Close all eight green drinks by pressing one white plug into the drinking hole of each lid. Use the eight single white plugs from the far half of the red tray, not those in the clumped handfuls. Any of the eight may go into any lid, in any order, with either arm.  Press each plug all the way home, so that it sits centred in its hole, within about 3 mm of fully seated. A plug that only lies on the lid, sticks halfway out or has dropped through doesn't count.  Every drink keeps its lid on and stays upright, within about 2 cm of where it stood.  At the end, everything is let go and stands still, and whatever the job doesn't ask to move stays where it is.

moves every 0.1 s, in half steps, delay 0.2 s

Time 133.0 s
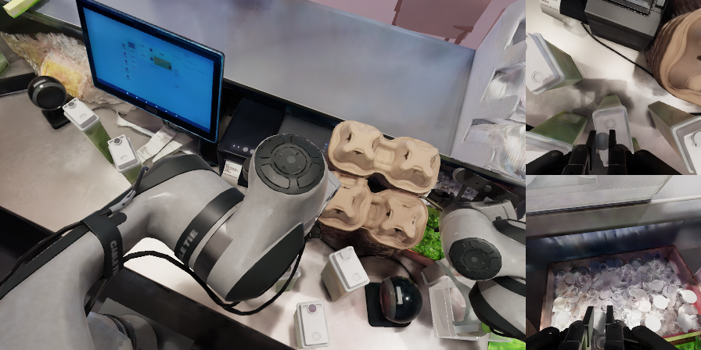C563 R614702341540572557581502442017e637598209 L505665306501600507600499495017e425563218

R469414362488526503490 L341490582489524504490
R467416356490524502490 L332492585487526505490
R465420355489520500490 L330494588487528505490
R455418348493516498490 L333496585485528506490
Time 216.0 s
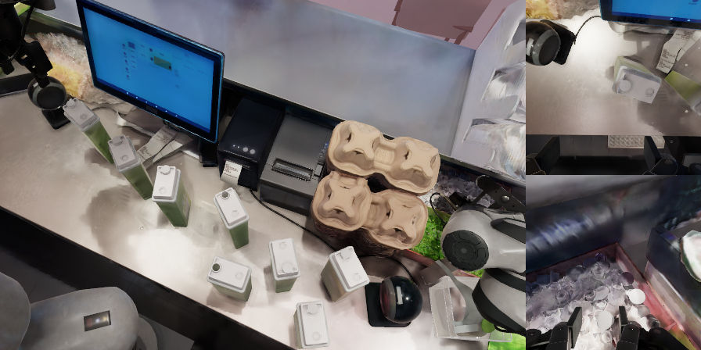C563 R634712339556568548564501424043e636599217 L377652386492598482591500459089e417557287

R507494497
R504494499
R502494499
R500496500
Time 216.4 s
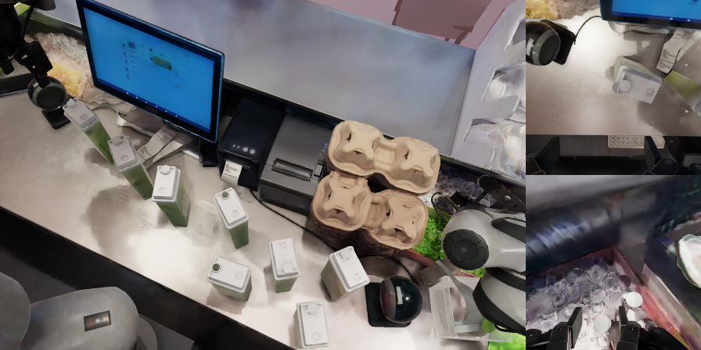C563 R635711338557568547564500423043e636599217 L377652386492598482591500459089e417557287

R497496499
hold
R496500500
hold
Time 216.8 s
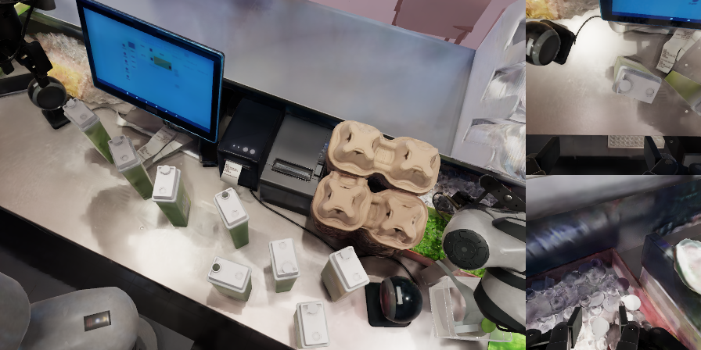C563 R635711338557567547564500423043e636598217 L377652386492598482591500459089e417557287

hold
hold
hold
hold
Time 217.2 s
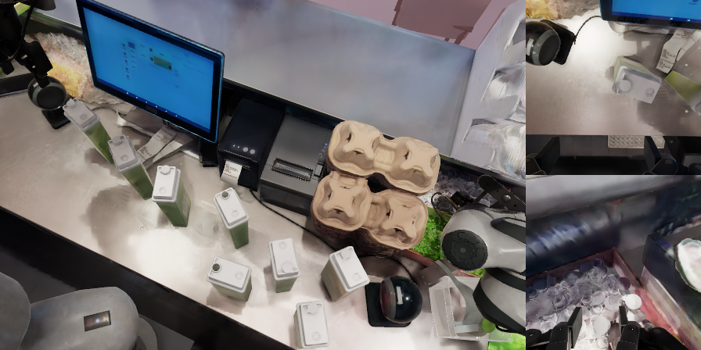C563 R635711338557567548564499423043e635598217 L377652386492598482591500459089e417557287

R500492500500498500500
R499484503502496499500
R498478505502492499500
R497476503502490499500
R498484501502490499500
R499490496501492502500
R499496496500494504500
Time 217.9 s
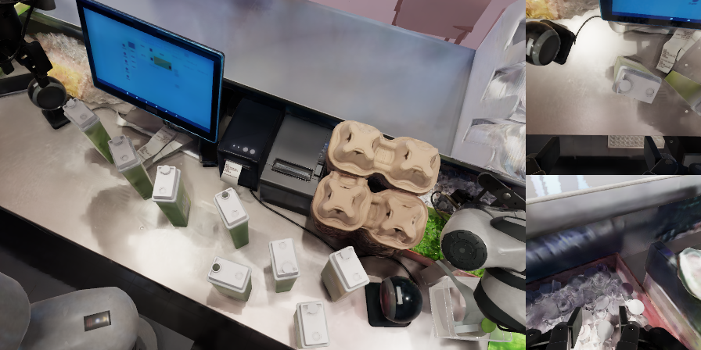C563 R635708340558565550566499425043e635597217 L377652386492598482591500459089e417557287

R499498496500494504500
R499498496500494504468
R497498497500494506468
R499498496500496504470
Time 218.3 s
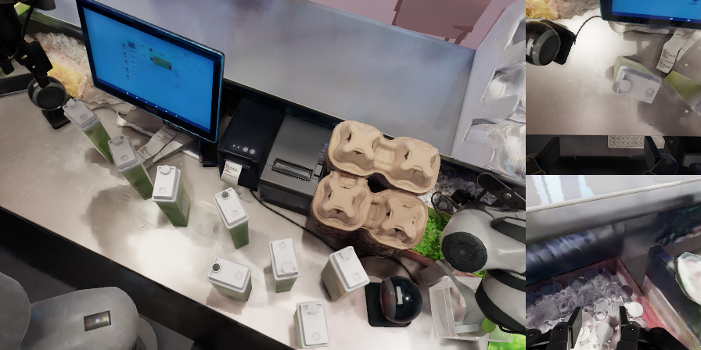C563 R635707339558564550566499425040e635596216 L377652386492598482591500459089e417557287

R501500497499498503480
R500500500498498501489
hold
R497502503
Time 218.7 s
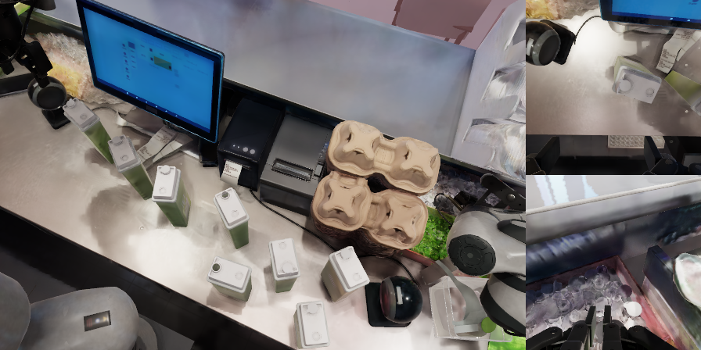C563 R635707339556565551568500426010e635596214 L377652386492598482591500459089e417557287

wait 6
R500506500500502500500
R499510498500504500500
R501512497501506502500
R500516496499508503500
R502518495499508503500
R505520496499510503500
R505520496501508502500
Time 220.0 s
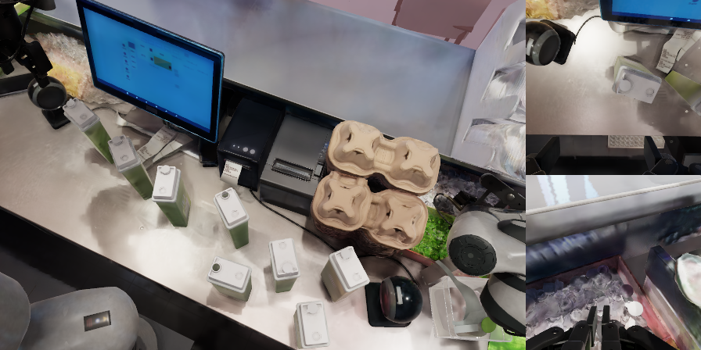C563 R634707339555566551568500427010e635596214 L377652386492598482591500459089e417557287

R506520498500508500500
R506518500500508500507
R504516500501508502507
R505514502501508502505
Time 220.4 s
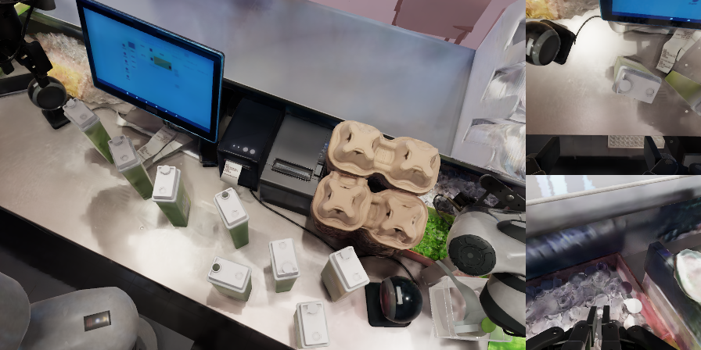C563 R634708338555566550568499427012e635596215 L377652386492598482591500459089e417557287

R507512502503508501500
R505512502501508502500
R503510503
R501506504
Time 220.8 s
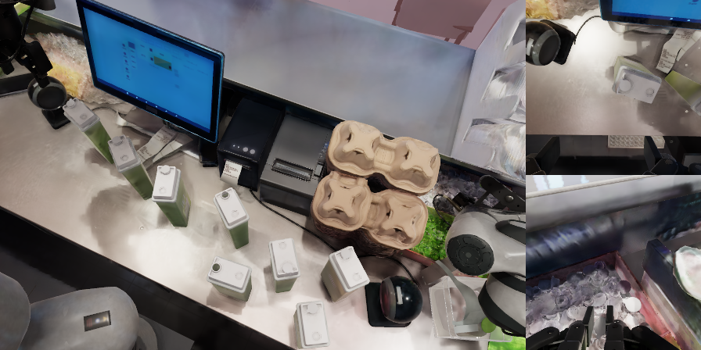C563 R635709338556566549566500425018e635597215 L377652386492598482591500459089e417557287

hold
hold
hold
R497492497
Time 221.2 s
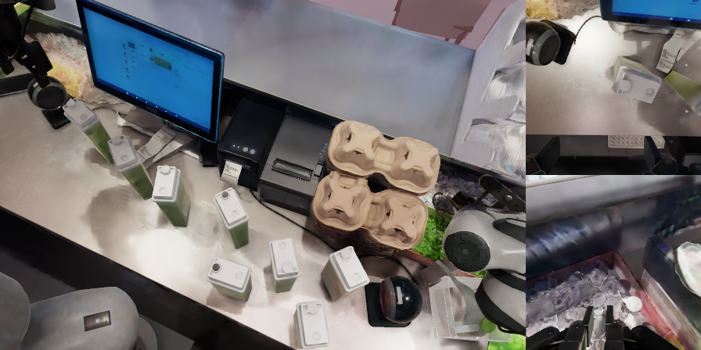C563 R635710339557567549565500424018e636598216 L377652386492598482591500459089e417557287

R497486497
R497486497
R497486499
R499486498
R499486498
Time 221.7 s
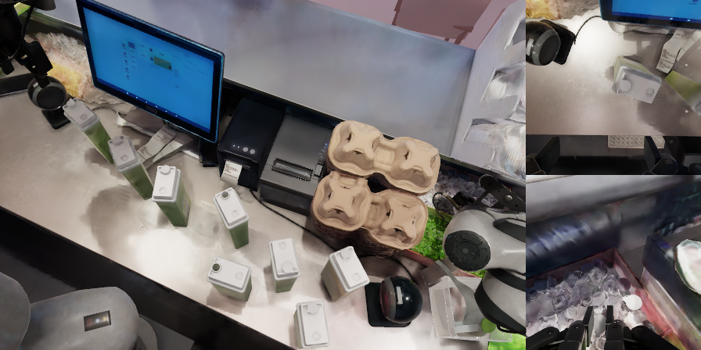C563 R635710339557567548564500424018e636599216 L377652386492598482591500459089e417557287

R499486498501498497526
R499486498501498497526
R499486498501498497524
R500488496499498498515
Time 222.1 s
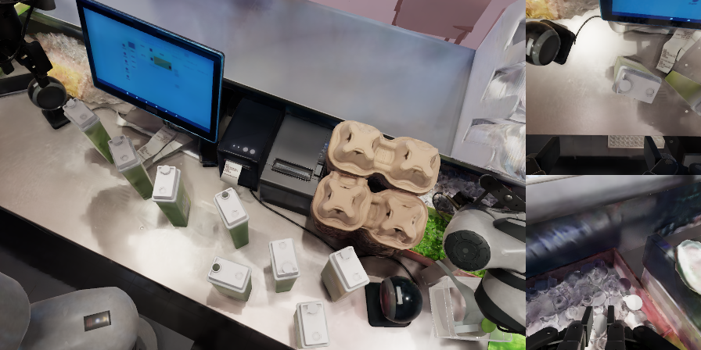C563 R635710339556567548565501424029e636599216 L377652386492598482591500459089e417557287

R502490495499498498506
R503494492
R503496490
R501498491
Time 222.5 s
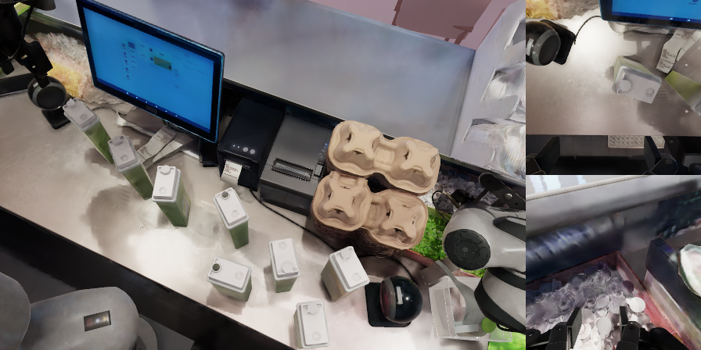C563 R635709339557566549565501424044e636598216 L377652386492598482591500459089e417557287

R500498496
hold
hold
hold
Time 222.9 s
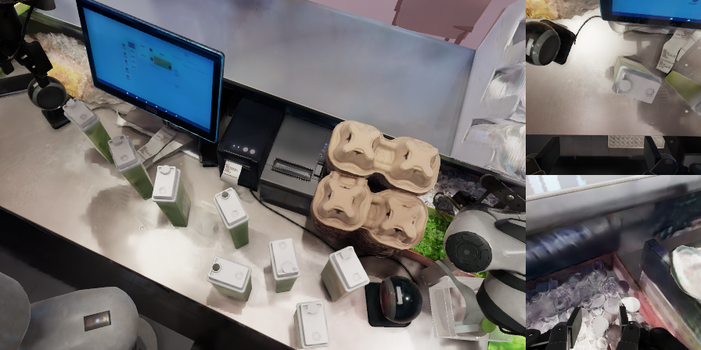C563 R635708338557566549565500424044e635597215 L377652386492598482591500459089e417557287

hold
hold
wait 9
R496498506501500497487
R492496512503498497487
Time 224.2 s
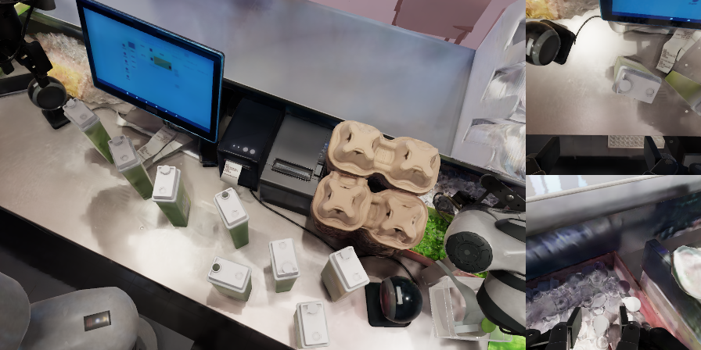C563 R635708338557567549565500424044e635597215 L377652386492598482591500459089e417557287

R486494518505498496489
R480494525504498494500
R480496525506498493500
R485496523506498493500
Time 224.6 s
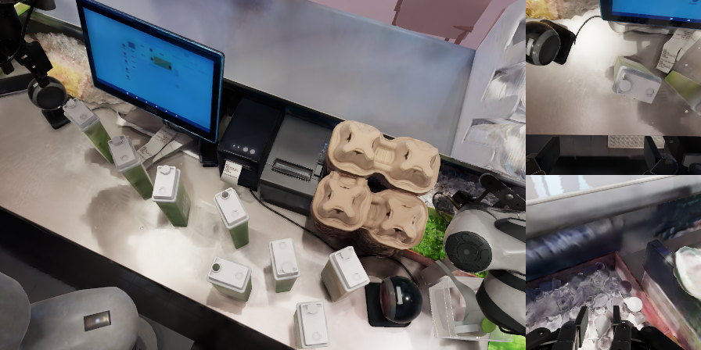C563 R633708339556566549566500425031e635597215 L377652386492598482591500459089e417557287

R495498519506500493500
R501500514506502493500
R504504511504502494500
R506506510504504494500
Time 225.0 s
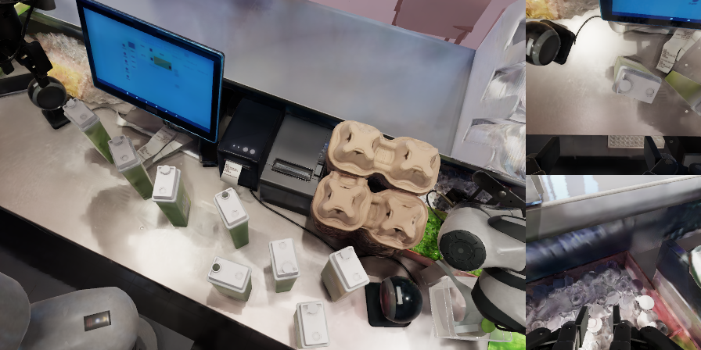C563 R631708341555566551568500426030e635597217 L377652386492598482591500459089e417557287

R507510508504504494500
R507514508504504494500
R511518506504504494500
R513520506504504494500
R514518508504506494500
R514518508505508496500
R514514508507510495500
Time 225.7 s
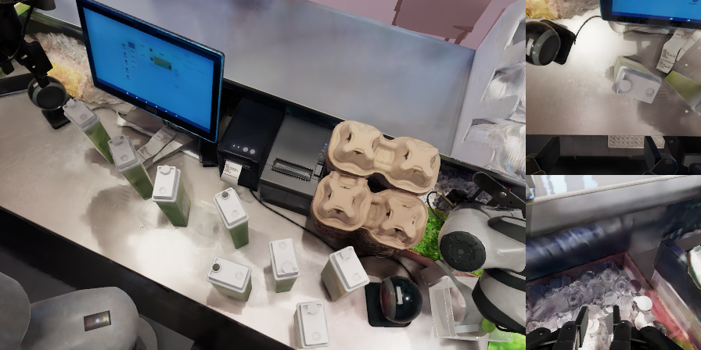C563 R632709340556566550567499426030e635597217 L377652386492598482591500459089e417557287

R513514506507510495500
R512514504505510496500
R512512504505510496500
R510512505506510498500
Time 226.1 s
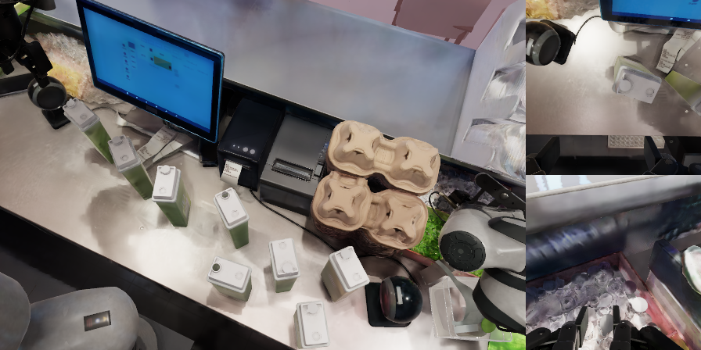C563 R634709340557565549566499425030e635597217 L377652386492598482591500459089e417557287

R510512505506508498500
R508512503506508498500
R506510504506508498500
R506502504506506498500
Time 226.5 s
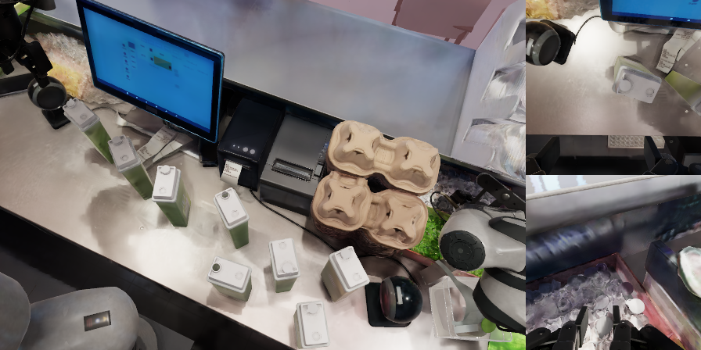C563 R635709339558565549565499424030e635598217 L377652386492598482591500459089e417557287

R504496505503506497500
R504494505503506497500
R504494505503506497500
R510496498503512497508
R518500491503520497508
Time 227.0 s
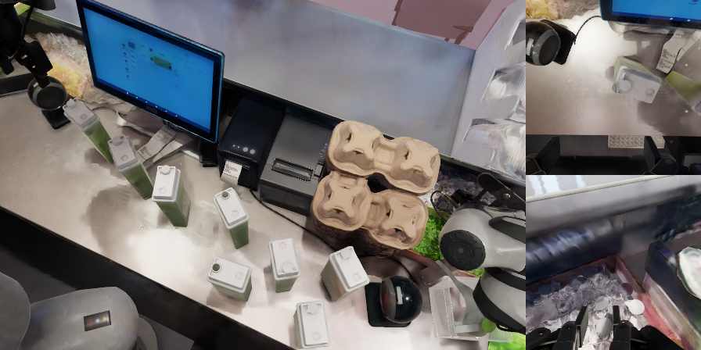C563 R635708340558565549565500424030e635597217 L377652386492598482591500459089e417557287

R520502486503524497506
R520502486505526496500
R512502491506520498500
R503502497504514499500
